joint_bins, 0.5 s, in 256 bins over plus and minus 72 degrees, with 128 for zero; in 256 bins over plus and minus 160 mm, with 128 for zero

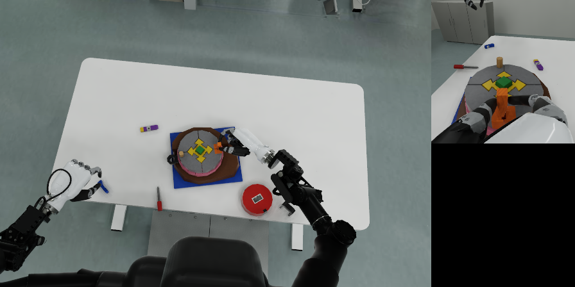R joints 47 -19 31 59 -74 7 20, 467 -17 111, -20 93 -31, 98 21 0, 11, tips 10 131 185, 13 166 205, -4 127 155, -24 136 149, -45 144 144. L joints -34 102 -3 -115 88 44 -18, 296 330 180, 26 -65 -72, 94 -1 34, 15, tips 15 111 199, 12 162 213, 23 124 157, 41 135 149, 59 146 140. Camera 66 -23 1223, 34 1 -94, 9 -100 2

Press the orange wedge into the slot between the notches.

126 131 127 123 128 126 130 0 128 128 128 128 128 128 128 128 128 128 128 128 128 128 128 128 128 128 128 128 128 128 50 128 128 128 128 128 128 128 128 128 128 128 128 128 128 128
